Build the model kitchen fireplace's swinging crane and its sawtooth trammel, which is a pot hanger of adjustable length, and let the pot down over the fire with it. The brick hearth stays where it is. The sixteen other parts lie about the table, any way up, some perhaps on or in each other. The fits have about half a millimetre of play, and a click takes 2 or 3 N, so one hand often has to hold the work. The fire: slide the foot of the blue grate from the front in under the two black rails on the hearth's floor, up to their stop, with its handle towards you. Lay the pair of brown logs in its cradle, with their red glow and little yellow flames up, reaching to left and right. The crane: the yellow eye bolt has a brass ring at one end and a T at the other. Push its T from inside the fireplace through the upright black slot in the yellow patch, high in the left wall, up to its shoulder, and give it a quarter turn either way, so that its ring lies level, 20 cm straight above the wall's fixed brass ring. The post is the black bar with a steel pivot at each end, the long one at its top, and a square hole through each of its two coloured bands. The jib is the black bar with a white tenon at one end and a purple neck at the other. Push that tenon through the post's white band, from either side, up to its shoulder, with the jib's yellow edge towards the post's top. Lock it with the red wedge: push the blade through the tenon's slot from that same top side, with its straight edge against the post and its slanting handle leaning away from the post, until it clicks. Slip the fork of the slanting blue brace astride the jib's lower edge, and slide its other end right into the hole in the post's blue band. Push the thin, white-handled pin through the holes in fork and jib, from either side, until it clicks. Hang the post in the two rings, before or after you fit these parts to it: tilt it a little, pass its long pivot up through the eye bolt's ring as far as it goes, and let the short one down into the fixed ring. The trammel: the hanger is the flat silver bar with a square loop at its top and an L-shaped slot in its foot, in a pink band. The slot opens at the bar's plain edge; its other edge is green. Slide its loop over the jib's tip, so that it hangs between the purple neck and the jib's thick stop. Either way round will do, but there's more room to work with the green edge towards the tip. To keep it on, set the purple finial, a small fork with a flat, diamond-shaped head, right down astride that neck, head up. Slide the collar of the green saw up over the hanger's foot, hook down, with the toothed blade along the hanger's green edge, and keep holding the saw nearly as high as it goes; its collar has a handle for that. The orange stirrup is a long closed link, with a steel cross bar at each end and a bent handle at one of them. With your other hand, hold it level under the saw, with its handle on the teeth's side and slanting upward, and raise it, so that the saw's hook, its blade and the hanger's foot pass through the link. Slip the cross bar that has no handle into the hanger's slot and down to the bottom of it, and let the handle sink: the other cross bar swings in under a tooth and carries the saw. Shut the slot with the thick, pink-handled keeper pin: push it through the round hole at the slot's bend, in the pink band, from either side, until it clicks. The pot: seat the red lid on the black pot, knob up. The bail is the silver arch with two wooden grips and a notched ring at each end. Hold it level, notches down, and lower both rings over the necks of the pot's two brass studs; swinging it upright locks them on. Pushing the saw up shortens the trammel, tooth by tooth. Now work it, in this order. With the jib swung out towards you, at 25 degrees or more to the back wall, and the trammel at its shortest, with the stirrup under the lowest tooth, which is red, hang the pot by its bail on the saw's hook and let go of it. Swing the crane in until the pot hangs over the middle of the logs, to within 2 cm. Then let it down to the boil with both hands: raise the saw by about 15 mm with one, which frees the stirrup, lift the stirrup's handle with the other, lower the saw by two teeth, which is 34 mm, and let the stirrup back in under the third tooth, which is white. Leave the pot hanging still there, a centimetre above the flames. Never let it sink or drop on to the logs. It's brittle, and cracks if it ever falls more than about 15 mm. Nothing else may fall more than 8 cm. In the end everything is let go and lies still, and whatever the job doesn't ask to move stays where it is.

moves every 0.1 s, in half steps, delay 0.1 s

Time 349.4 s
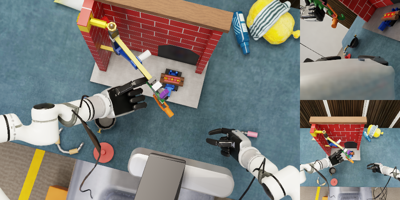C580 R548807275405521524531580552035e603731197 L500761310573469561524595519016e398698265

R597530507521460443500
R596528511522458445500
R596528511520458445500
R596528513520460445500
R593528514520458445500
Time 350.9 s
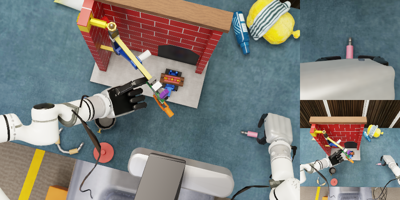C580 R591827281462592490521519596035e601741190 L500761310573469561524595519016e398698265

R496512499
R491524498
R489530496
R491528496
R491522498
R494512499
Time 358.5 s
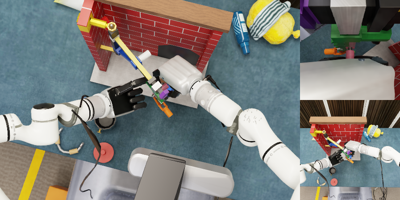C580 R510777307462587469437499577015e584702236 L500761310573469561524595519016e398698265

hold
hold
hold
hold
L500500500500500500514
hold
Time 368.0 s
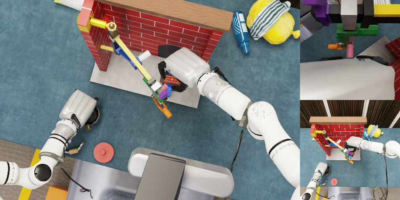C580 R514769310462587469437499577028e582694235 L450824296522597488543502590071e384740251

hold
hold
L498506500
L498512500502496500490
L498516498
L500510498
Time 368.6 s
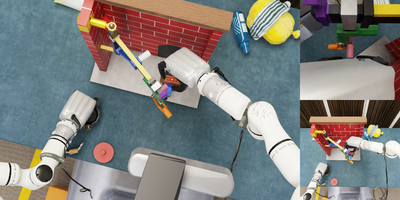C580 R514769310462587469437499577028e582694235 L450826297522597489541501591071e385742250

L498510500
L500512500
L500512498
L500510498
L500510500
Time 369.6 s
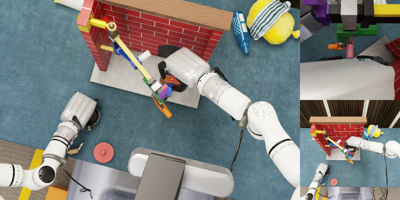C580 R514769310462587469437499577028e582694235 L450830296522597489541501591071e386745249

hold
L500500500498500498514
L500500500498500498506
L498500502500500500505
hold
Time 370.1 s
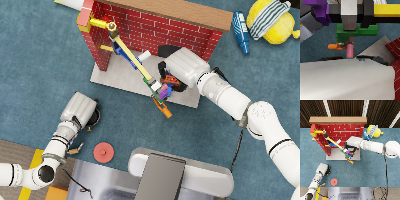C580 R514769310462587469437499577028e582694235 L450831296522597488541502591071e386745249

hold
hold
L500498500500500500512
L500500500500500500512
L500500500500500500508
hold
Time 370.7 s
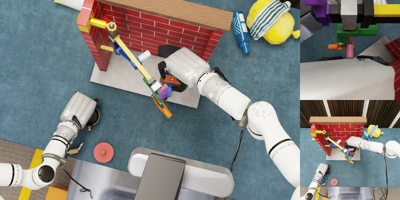C580 R514769310462587469437499577028e582694235 L450831296522597489541501591076e386745249

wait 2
L500500500500500500512
L500500500500500500512
L496482503500500500508
L491464504
L487450509500500500460
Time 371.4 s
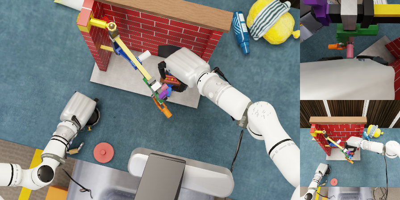C580 R514769310462587469437499577028e582694235 L450829296522597488541502591087e385743249

L487448509500498500460
L490442502502504500473
L493436493502510500500
L507450472500524500500
L519466453500534500500
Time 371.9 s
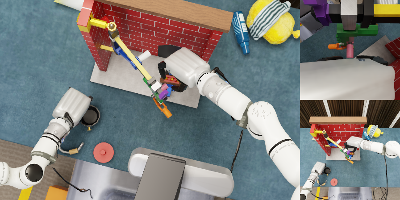C580 R514769310462587469437499577028e582694235 L448815296522597488546500589044e380731250

L531494422500548500500
L539512407500556500500
L536532403498554502500e491502487
L530538415501546504500
L524544434500534502500
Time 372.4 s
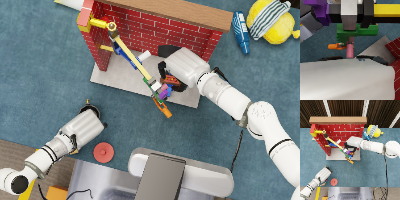C580 R514769310462587469437499577028e582694235 L458815277517597480578499563044e377726246

L520544449500524500500
L510540469500514502500
L506532480498506500500
L503518493
L500506498
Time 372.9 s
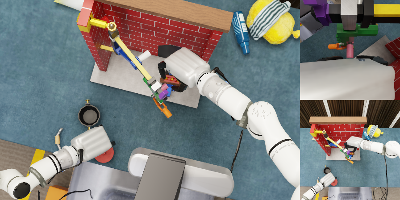C580 R514769310462587469437499577028e582694235 L461824268513597478587500550044e378732246

hold
hold
L499514496500502500500
L503526493500504500500
L502532491500506502500
L503526493
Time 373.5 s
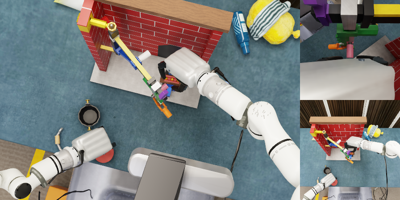C580 R514769310462587469437499577028e582694235 L462827267513597478588500548044e379735246

L503522495
L504514497500502500500
L502510498
L502512498500504500500
L503514495
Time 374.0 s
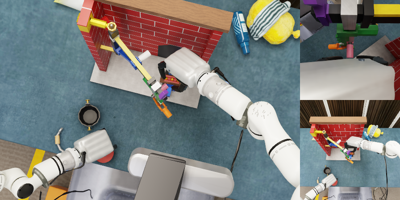C580 R514769310462587469437499577028e582694235 L462832266512597477589500546044e380738246

L502510500
L502506500502502500492
L500504500502500500492
L502504498500500500488
L500504500500500500492
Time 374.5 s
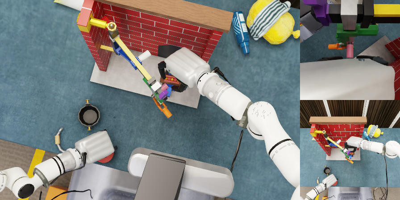C580 R514769310462587469437499577028e582694235 L463833265512597478589500545033e381739247

L500504500500500500488
L500504498500500500492
L502502500500500500482
L500502500500500500485
L500502500500500500490
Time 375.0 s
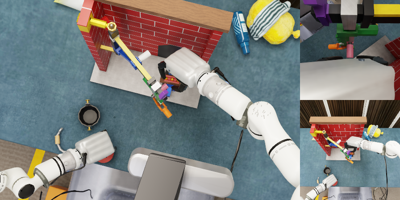C580 R514769310462587469437499577028e582694235 L463834265512597477589500545014e381739247

L500502500500500500490
L500500500500500500490
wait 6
L500482500
L498464500
L500442522
L498432543
L495432578502498500490
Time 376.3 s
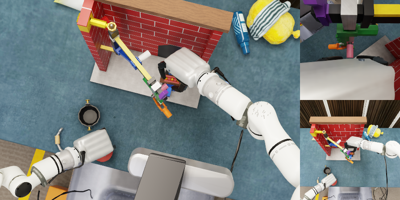C580 R514769310462587469437499577028e582694235 L462826267512597477589500545014e380733248

L489438598502496502490
L481460608
L476480603
L470502584505500505490
L471514567505500503490
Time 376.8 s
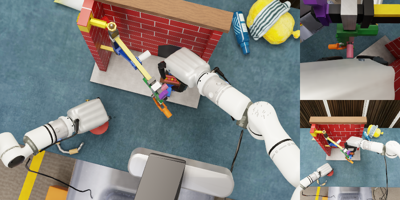C580 R514769310462587469437499577028e582694235 L459816289513596476588500548014e383719256

L479524539
L488526521
L497514505
L500504502
hold
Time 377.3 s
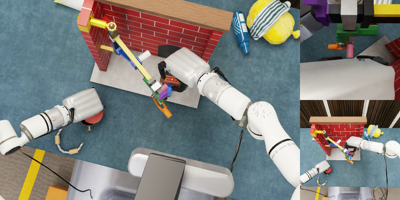C580 R514769310462587469437499577028e582694235 L455820296512597477588500548014e386721259

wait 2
L502506502
L502512500
L502514498500504500490
L502510498
L500510502
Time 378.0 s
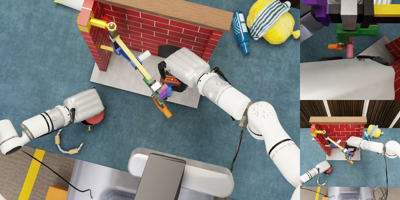C580 R514769310462587469437499577028e582694235 L455822296512597477588500547014e387722260

L500512500
L498514498
L491512498
L487508498
L484504499
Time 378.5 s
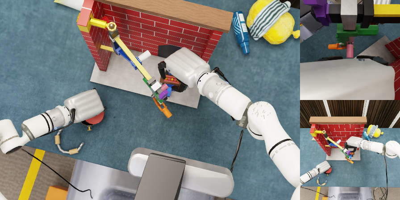C580 R514769310462587469437499577028e582694235 L454825296512597478589500546014e387724260

L484502499
L485502499
L485502499
L484502499
L486502501
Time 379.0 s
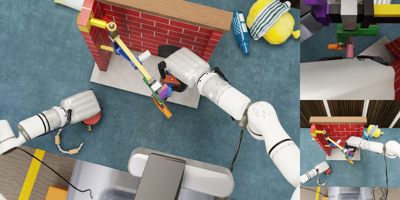C580 R514769310462587469437499577028e582694235 L452825296512597477589500546014e387724260

L492504502
L498506500
L498510498
L498510498
L498506498
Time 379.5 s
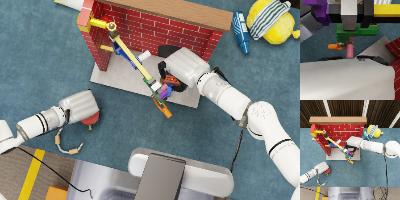C580 R514769310462587469437499577028e582694235 L450827296512597478589500546014e387725260

hold
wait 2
L498502498500500498514
hold
hold
L500500500500500500494
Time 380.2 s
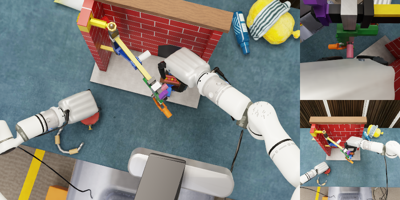C580 R514769310462587469437499577028e582694235 L450827296513597478589499546017e387726260

L500500500500500500493
hold
hold
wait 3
L500500500500500500511
L500498500500500500511
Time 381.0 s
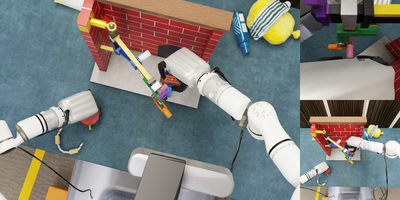C580 R514769310462587469437499577028e582694235 L450827296513597478589499546016e387726260

L500496502500500500515
L498494502500500500513
L497480505500500500508
L498464509
L496454513500500500512
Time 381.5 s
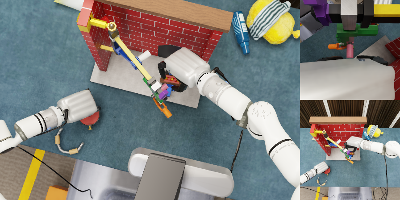C580 R514769310462587469437499577029e582694235 L450825296513597477589499546026e387723259

L494450513500500500512
L487446505502504502507
L479444496502510502500
L463462477502520500500
L450480463502528502500
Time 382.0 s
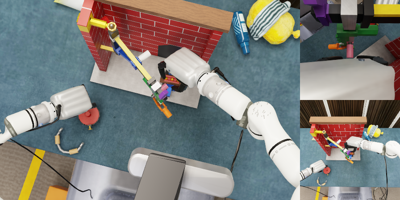C580 R514769310462587469437499577029e582694235 L447813296512596477591499542034e386713259

L431514449503532504500
L422532444504532501500
L426550443500526500500
L435552452500520500500
L454548464500516500500
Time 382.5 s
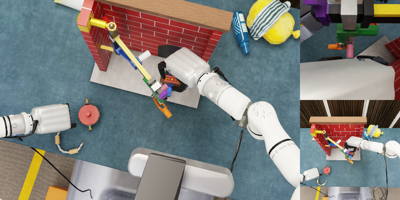C580 R514769310462587469437499577029e582694235 L430818284505597476598499518034e384717258

L464544471500512500500
L480534482
L489528486
L497514495
L500506498
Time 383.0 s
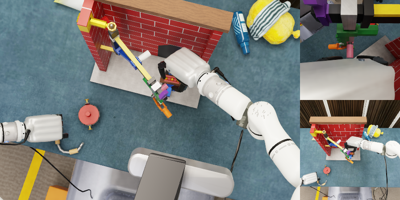C580 R514769310462587469437499577029e582694235 L424827278504597476599499512034e384728256

L500500500
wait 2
L500512498
L501524494
L500530492
L501526494
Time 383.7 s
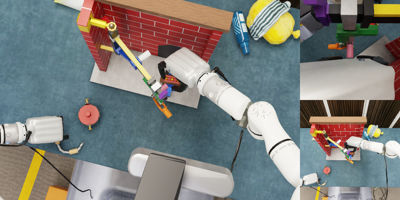C580 R514769310462587469437499577029e582694235 L423830278504597476599499511034e384732255

L501522494
L501512496
L502510498
L502512498
L501514496
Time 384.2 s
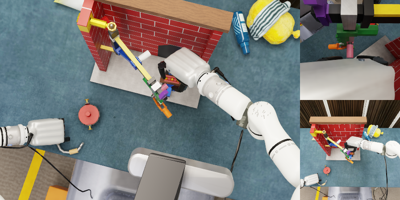C580 R514769310462587469437499577029e582694235 L424835276504597476599499511035e385736254

L500508498
L500504500500500500495
L500504500500500500495
L502504500500500500489
L502504498500500500491
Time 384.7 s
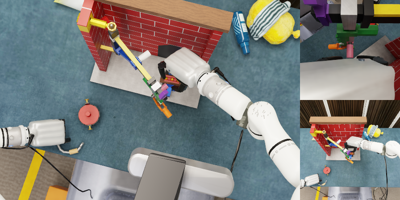C580 R514769310462587469437499577029e582694235 L424836276504597476599499511032e385738253

L500504498500500500488
L500504500500500500492
L500502500500500500482
L500500500500500500486
L500500500500500500490
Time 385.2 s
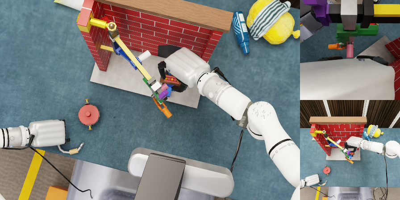C580 R514769310462587469437499577029e582694235 L424837276504597476599499511014e385738253

L500500500500500500490
L500500500500500500490
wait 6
L500482500
L500462500
L507438517495488497490
L516424531493478495490
L529412555488462490490
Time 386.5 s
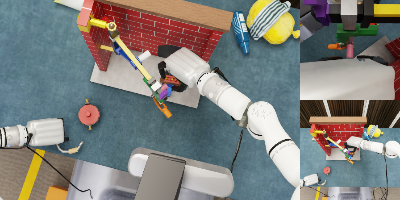C580 R514769310462587469437499577029e582694235 L425829277506596474599498516014e383730254

L536406570483450487490
L537408584481440485490
L536414589480436484490
L530426590480432482490
L525434587478432482490
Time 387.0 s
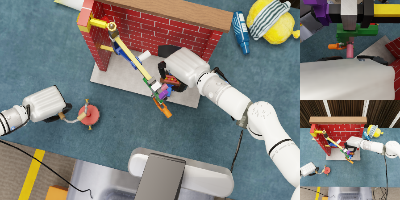C580 R514769310462587469437499577029e582694235 L433808296533589468578493562014e382711255

L520448582478432482490
L518456578480432482490
L515470564480432482490e517478513
L518478558480430484490e531480531
L519494543481430485490
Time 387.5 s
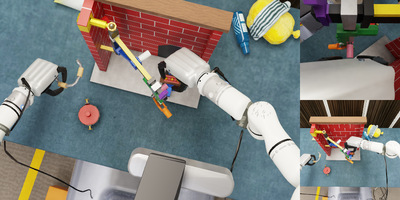C580 R514769310462587469437499577029e582694235 L435797316560578484527499596014e385703256

L521502535483426487490
L529524511483424495490
L535540491484426503490
L552558455484432513490
L564566432484440524490
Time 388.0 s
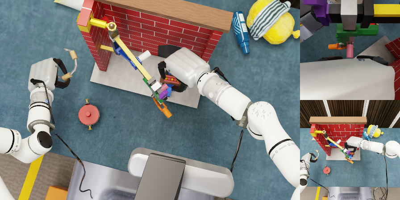C580 R514769310462587469437499577029e582694235 L438802320562576516463510592014e404709270

L571566415486454531490
L571560406487462535490
L565554407486472533490
L559544415487478529490
L546534432491484524490e617536454
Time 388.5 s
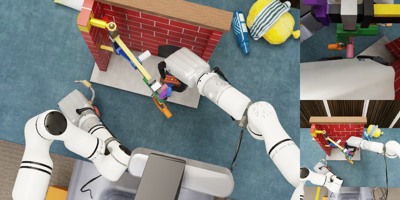C580 R514769310462587469437499577029e582694235 L452817300531592524430505571014e444733275

L537528442492488520490e602520451
L527522464497494515490
L518520476498498509490
L508512488
L503504495e515494493
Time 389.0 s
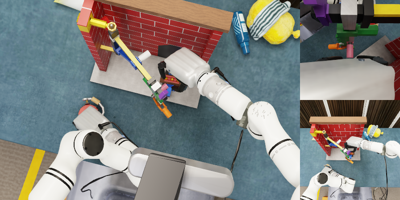C580 R514769310462587469437499577029e582694235 L459823289516596521425498566014e462740265

Le512490498
L502498502
hold
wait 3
L502506500498500500490
L500512498495502503490
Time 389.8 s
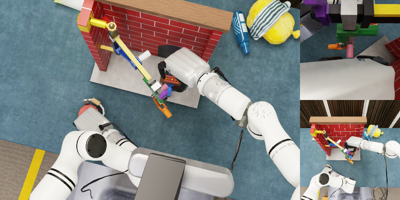C580 R514769310462587469437499577029e582694235 L459823289516597521425498566014e464739265

L498510498495502503490
L500508498
L500510500e515492493
L500512498e517494493
L500510502
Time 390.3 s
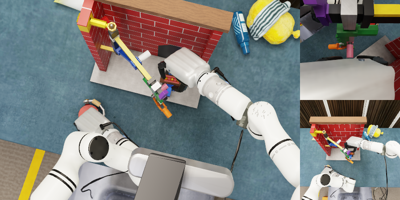C580 R514769310462587469437499577029e582694235 L459826288515597518425499566014e465739264

L500510502
L500512500
L500510500
L500510500
L500506498
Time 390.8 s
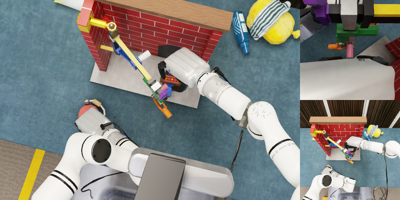C580 R514769310462587469437499577029e582694235 L459828289515597518425499566014e466740263

Le507496496
Le507494496
hold
hold
hold
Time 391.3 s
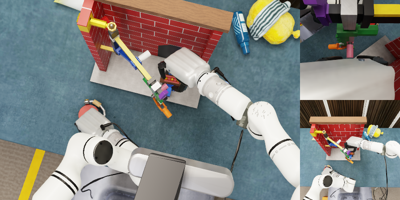C580 R514769310462587469437499577029e582694235 L459829288514597518425499566014e466739263

L500494502501500485490
L500488502501500473490
L496486501501502463490
L498486498503502455490
L493488495503502453490
L491488496503502455490
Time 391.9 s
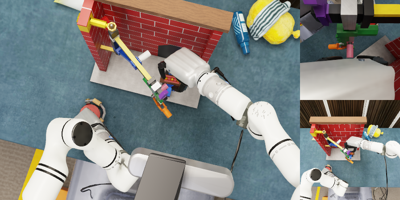C580 R514769310462587469437499577029e582694235 L459826289543587522428519566014e454731272

L489488496505502454490
L489488494505502454490
L486490493505502454490
L484490493505502452490
L484494493503502453490
